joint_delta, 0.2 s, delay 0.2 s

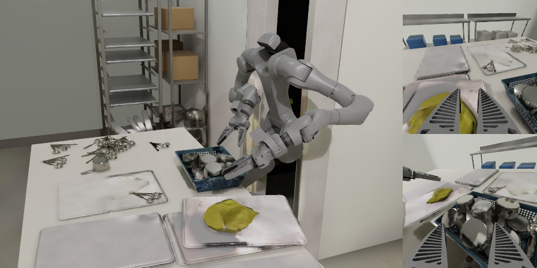R joints -83 -47 -60 -165 46 -41 -56, 253 109 151, 64 58 -50, 58 -79 -18, 104. L joints 130 39 -60 -128 -50 35 -33, 409 451 176, 80 -26 -54, -31 -95 0, 39. Camera 969 1687 830, -32 -88 -34, -94 34 0

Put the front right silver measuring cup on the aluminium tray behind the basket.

R504507502521491505520502 L500500501499503498500502
